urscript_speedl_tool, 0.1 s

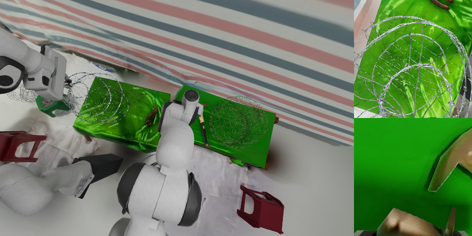R 71 846 236, 0 100 0, 93 0 -37, 50. L -499 529 280, 0 100 1, 8 1 -100, 14. Camera 900, 0 98 22, 100 0 0

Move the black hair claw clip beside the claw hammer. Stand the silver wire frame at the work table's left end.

speedl(in_tool([-0.082, 0.104, 0.010, 0.00, 0.00, 0.00]), a=5) # right
rq_move(112) # right
speedl(in_tool([-0.118, -0.094, -0.006, 0.00, 0.00, 0.00]), a=5) # left
rq_move(231) # left
